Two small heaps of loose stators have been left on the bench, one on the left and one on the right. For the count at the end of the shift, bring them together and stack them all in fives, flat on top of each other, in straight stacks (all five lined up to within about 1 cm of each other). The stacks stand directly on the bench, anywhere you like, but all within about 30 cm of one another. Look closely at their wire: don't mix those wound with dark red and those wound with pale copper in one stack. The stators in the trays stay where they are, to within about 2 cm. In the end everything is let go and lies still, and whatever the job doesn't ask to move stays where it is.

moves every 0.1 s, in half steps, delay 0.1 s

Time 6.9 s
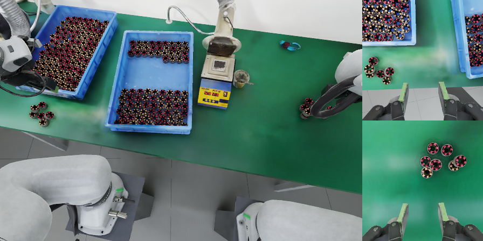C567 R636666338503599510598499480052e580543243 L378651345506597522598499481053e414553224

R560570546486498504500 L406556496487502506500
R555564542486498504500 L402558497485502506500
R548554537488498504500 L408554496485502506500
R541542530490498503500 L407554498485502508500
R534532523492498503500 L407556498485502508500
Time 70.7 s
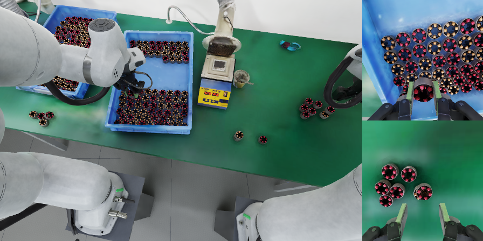C567 R664686348502600502598499481055e591557277 L449681357500600500598500479034e424542269

R511518504494500503500 L596496479500494498490
R511518504494500501500 L598496479500494500490
R511518504494500501500 L602496480500494500490
R509520505494500501500 L601496483500494498490
R509520505494500501500 L604496480500494498490
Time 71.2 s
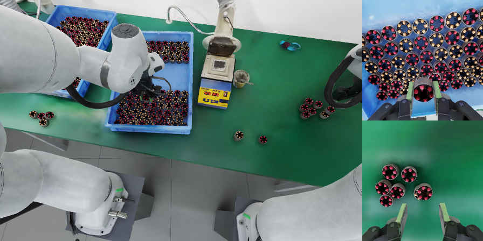C567 R664686348501600502598499481055e591557277 L465681351500600500598500478034e427542268

R511520504494500501500 L606498480500492498490
R511518504494500501500 L604500480498492498490
R511518504494500501500 L608502477498494498490
R511518504494500501500 L610506475496494499490
R510518502494500501500 L608508475496494499490
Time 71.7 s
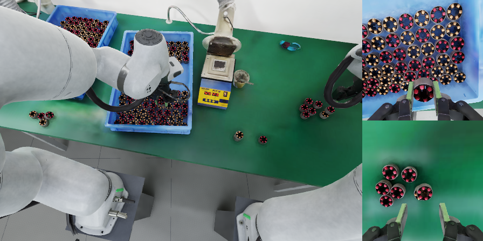C567 R664686348501600502598499481055e591557277 L481680345500600502598500478034e429542268

R510520502494500501500 L609508473496492499490
R510518502 L609508471496492499490
R509516503 L607506472496494499490
R507512503 L607506470496494501490
R507510503 L608506467496494501490
